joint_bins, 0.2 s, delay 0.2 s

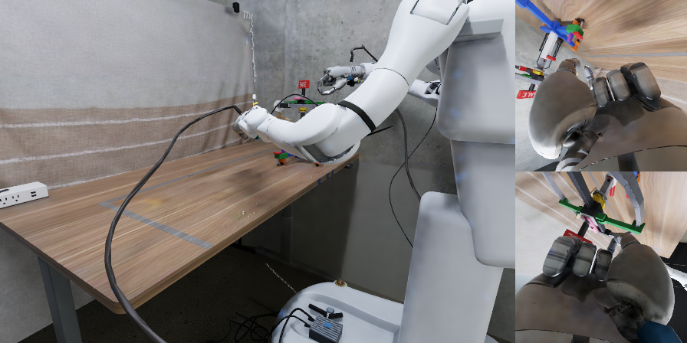R joints -83 -54 49 -104 -14 57 27, 423 -347 329, 48 29 -83, -74 -37 -56, 0, tips -41 -158 227, -41 -161 226, -20 -142 134, 1 -143 131, 21 -149 123. L joints 33 35 38 -99 6 1 -15, 563 -62 180, -10 -75 -65, 99 -14 1, 11, tips -61 154 216, -61 173 216, -32 149 122, -11 151 120, 9 157 112. Camera -16 916 329, 50 -82 -27, -85 -52 0

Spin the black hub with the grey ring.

115 146 151 111 129 113 139 35 128 129 128 128 127 128 128 128 128 128 128 128 128 128 128 128 128 128 128 128 128 128 35 128 128 128 128 128 128 128 128 128 128 128 128 128 128 128
